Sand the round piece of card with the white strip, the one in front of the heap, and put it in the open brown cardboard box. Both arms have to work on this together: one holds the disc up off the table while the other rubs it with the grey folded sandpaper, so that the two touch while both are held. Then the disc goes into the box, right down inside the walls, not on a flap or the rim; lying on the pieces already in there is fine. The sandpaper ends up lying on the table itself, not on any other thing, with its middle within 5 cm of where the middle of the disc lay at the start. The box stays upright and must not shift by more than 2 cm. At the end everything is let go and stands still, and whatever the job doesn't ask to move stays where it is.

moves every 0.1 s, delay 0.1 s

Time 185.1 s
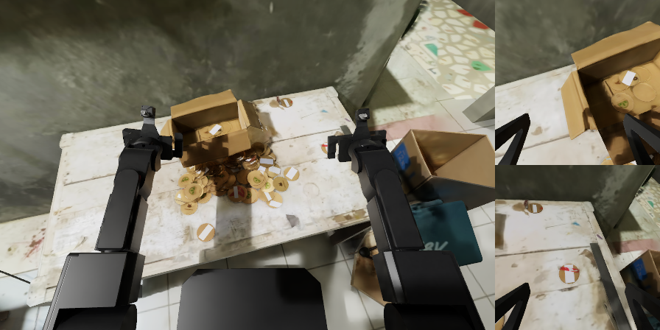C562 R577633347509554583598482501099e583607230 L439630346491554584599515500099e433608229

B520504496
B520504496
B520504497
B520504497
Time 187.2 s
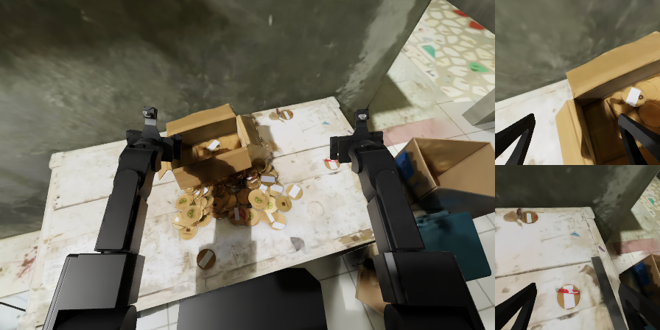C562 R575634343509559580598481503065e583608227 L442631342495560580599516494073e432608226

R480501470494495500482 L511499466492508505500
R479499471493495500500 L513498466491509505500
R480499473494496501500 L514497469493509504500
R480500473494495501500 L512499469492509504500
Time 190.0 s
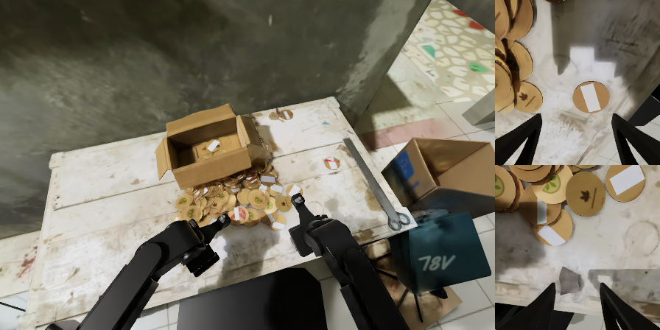C562 R539661282490596528591498542046e577606198 L471661271502600506561503421074e421603206

R494509491497499501500 L498509496497502502500
R494509491497498500500 L498509495497502502500
R493509490497498500500 L499508495497503502500
R494508492497499501500 L499507497498502502500
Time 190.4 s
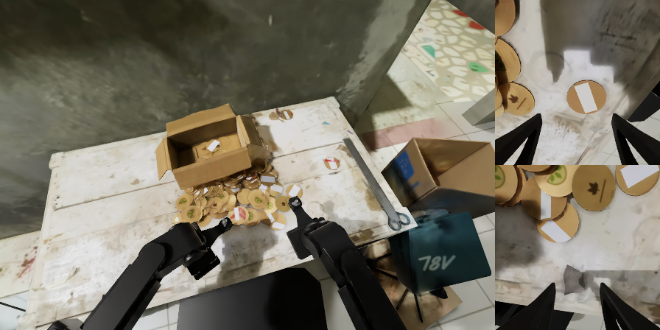C562 R538663281489596525590499544046e577606198 L471663269501600502559501419074e421603207

R496506493 L499505499
R496504495 L499503500
R496503495 Le496499506
R496503496 L500502500e496499506
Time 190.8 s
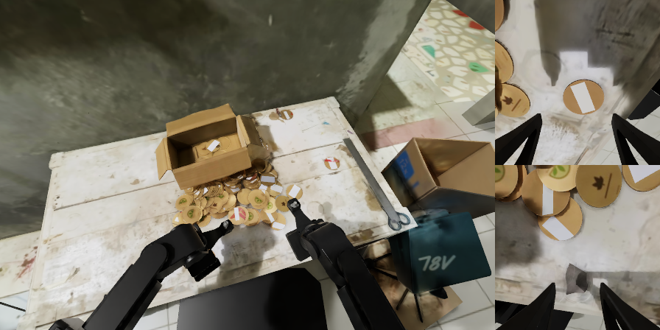C562 R538664280489597524590499544046e577606198 L471664268501600501558501419074e421603207

R496503496 L497502501
R497502496 L496502501
R498502497 L497502500
R499501498 L498501500
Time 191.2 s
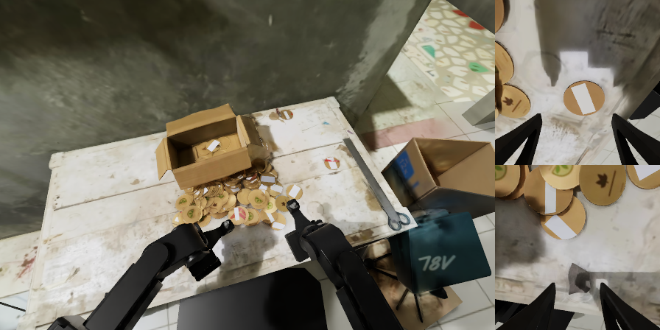C562 R538665279489597523590500544046e577606197 L471664268500600501558501418074e420603208

hold
hold
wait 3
R502505501 L504504497
R504509501 L508507494
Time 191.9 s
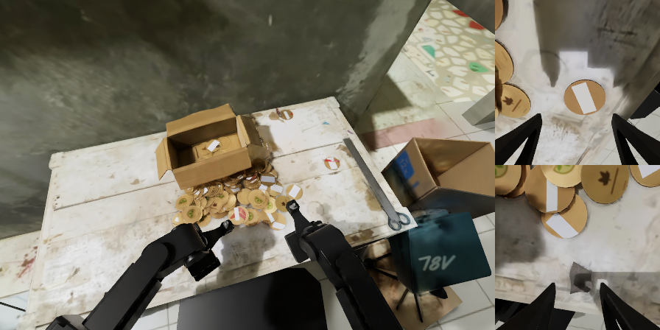C562 R537665279489597523590500544046e577606197 L471665268500600501558501418074e420603209

R506508500 L508506494
R506508501 L506507495
R505508503 L506509497
R506509502 L506510497
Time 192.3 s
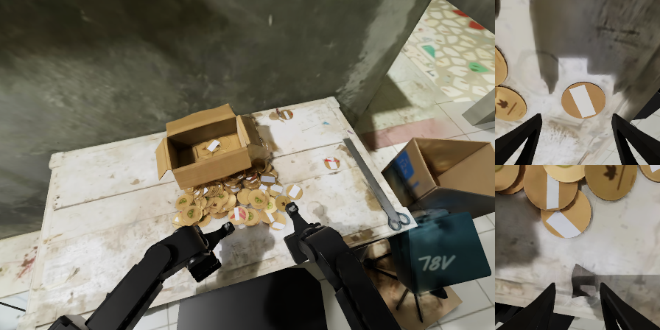C562 R537669278487597522590501545046e577606197 L471668267499600501557502418074e420603209

R506508503 L507509496
R506507504 L508508498
R505507505 L509508499
R505506506 L509507500
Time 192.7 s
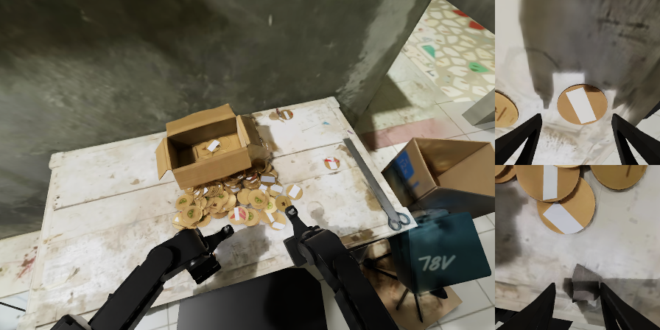C562 R537671277487597521590502544046e577606197 L470671267498600500557501418074e420603209

R505503507 L508503501
R505500507 L509500501
R504499507 L509499501
R504498507 L509499501
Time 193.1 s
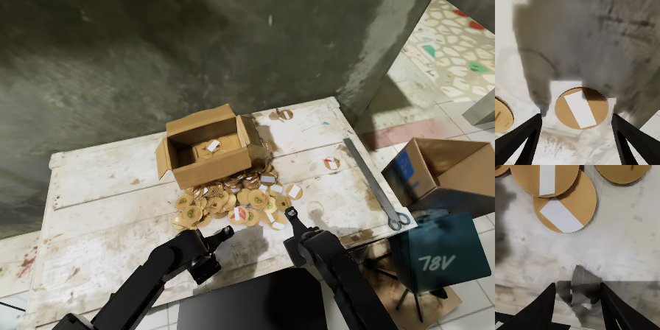C562 R537673276487597521590502544046e577606198 L470672266498600500557501418074e421603209

R504499507 L509500501
R504499507 L507500500
R504499505 L503500500
R503500502
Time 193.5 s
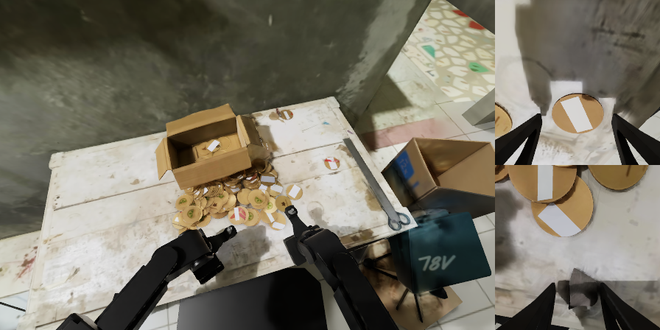C562 R537672278488597522590501545046e577607198 L472672267499600501558501418074e422604209

R502500501
R502500501
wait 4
R503501501500499499495 L500501500500500500495
R505502502500499500495 L501502500500500500495
R504503502 L501503500
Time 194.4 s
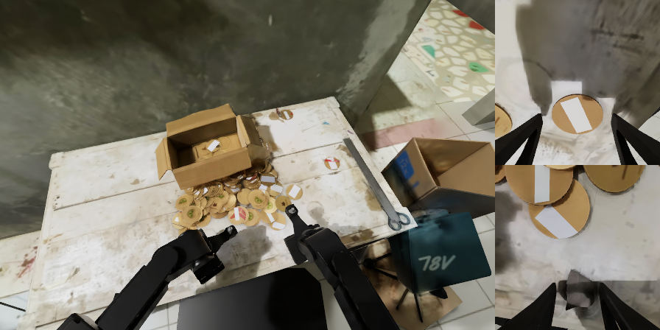C562 R538673279488597522589500545041e577607199 L473672267499600501558501418069e422604209

R502504500 L501503500
R499503498 L500503500
R499503498 L500502501
R499503498
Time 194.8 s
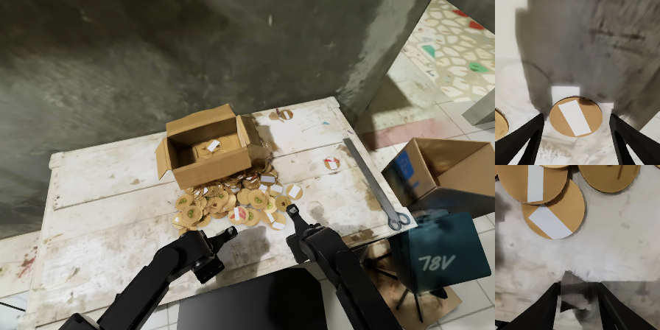C562 R539673279489597523589500546041e578607199 L473673266499600500558501418069e423604209

R499503498
R499503498
R499503498
R499503498
R499503498
R499503498
R499503498
R499503498
R499503498
R499503498
R499503498
R499503498
R499503498499500500495 L500500501500500500495
R499503498499500500495 L500500501500500500495
R499503498499500500490 L499501501500500500490
R499502499500501500490 L499500502500499500490
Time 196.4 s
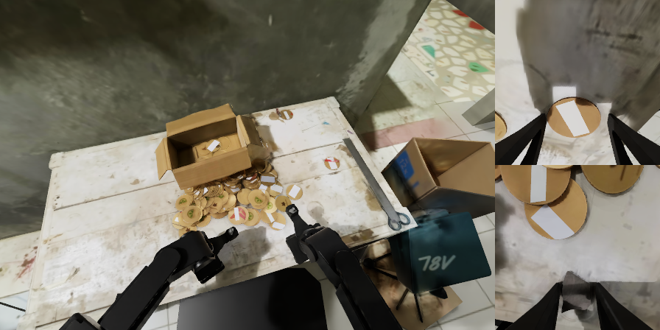C562 R539673279488597523589500546036e578607200 L473673266499600500557500418063e423604209

R500503498499501500490 L498500503500499500490
R501502498499501500490 L497501504501499500490
R501501498500501500490 L496500503500499500490
R500501497499501500490 L496500503500499500490
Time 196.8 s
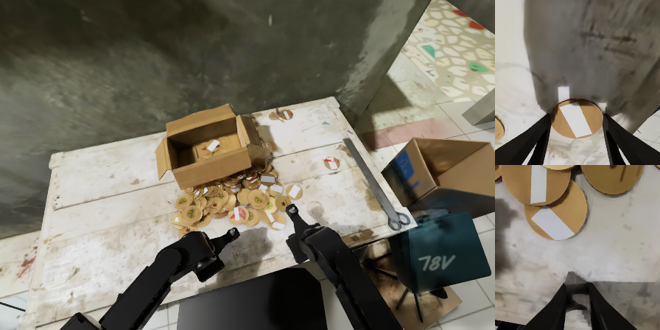C562 R539673279488597523589500546022e578607200 L474673266500600500556500417054e423604209

R500501497499501500495 L496500503500499500495
R500501497499501500495 L496501503501499500495
R500493497500501500495 L496490504501499500495
R499486497500501500505 L498479503500499500505
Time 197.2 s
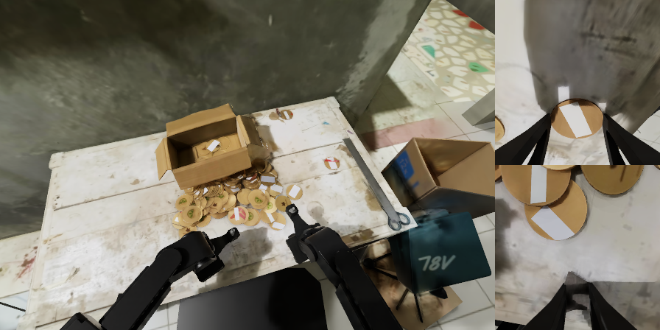C562 R539673279488597522589500546022e579606199 L474673266499600499556500417054e422604209

R497479499504495505500 L503470505504502493500
R493475500509489511500 L510466506508505485500
R497476498510486510500 L506468503508506486500
R497478495509486509500 L505473499507506487500
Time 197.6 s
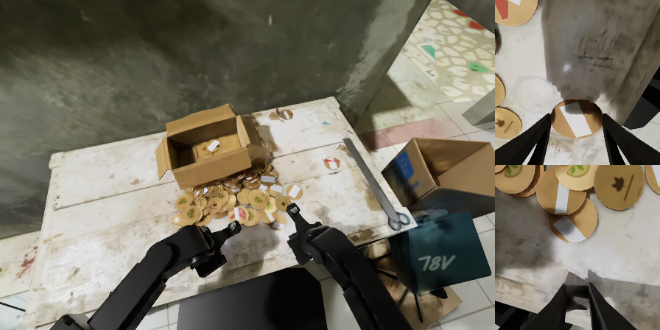C562 R537667279477594526584506554022e582605198 L478664269512599505553497416054e420603209

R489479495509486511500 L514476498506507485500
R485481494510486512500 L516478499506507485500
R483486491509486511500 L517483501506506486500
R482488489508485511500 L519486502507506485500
